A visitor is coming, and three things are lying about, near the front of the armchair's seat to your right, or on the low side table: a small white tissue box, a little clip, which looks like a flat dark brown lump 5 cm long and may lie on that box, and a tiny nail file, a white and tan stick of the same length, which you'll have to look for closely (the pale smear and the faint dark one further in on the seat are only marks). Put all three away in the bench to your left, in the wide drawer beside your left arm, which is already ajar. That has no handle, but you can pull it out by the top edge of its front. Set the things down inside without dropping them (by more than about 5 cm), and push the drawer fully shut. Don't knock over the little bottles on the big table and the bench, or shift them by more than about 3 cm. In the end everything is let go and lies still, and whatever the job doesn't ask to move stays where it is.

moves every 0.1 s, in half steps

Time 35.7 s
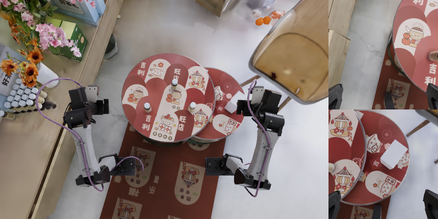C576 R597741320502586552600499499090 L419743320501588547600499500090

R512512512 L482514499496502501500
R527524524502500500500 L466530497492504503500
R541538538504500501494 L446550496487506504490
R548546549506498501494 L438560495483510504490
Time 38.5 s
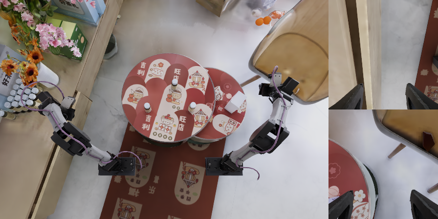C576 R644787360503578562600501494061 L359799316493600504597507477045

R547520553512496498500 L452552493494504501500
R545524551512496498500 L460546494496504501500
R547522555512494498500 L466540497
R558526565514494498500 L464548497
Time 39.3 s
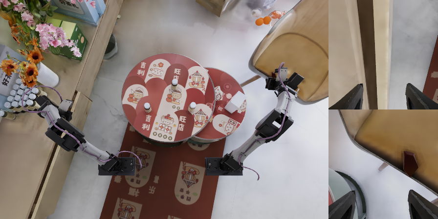C576 R661798375504574567600500494056 L349812316491600503597509476045

R539522542506496501500 L491520493
R529526526501496504500 L495514491
R523522523499496506500 L497508492
R524516528501494504500 L499506492
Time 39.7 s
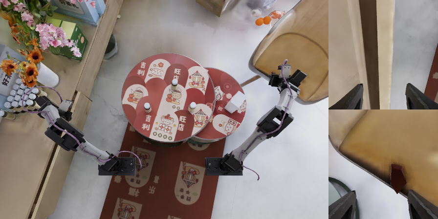C576 R667800381505573569600499494056 L348813316491600503597509476045

R517518521499494504500 L501506490
R511522512497494506500 L501506492
R507520507497496506500 L503502492
R505520507497496506500 L505500495
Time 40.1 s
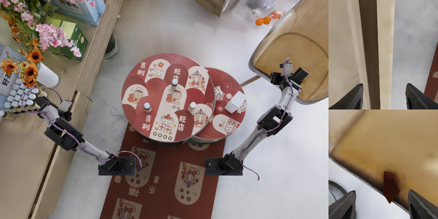C576 R670801384505573569600499494056 L348814316492600502597508475045

R505518507499496506500 L505500495
R509516509499496506500 L505500497
R509518509499496506500
R505518505499496506500
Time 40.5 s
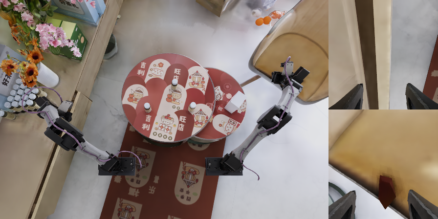C576 R672802386505572569600499494056 L349814315493600501597507475045

R498518500497496506500
R494514497497496506500
R494512499499496504500
R496510501
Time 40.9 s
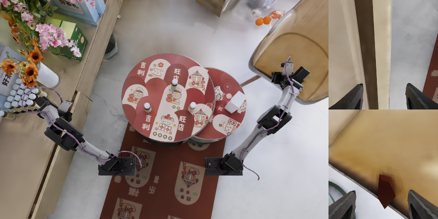C576 R672803385504573568600500494056 L349814315493600501597507475045

R496512501
R496512501
R498508500
hold
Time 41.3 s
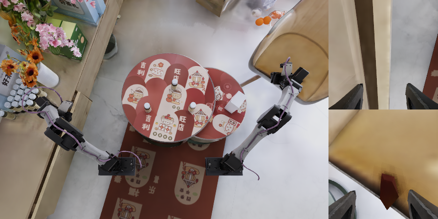C576 R671805385502573568600501496056 L349814315493600501597507475045

R502496500
R502494500
hold
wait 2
R503510505506498501500 L500516500
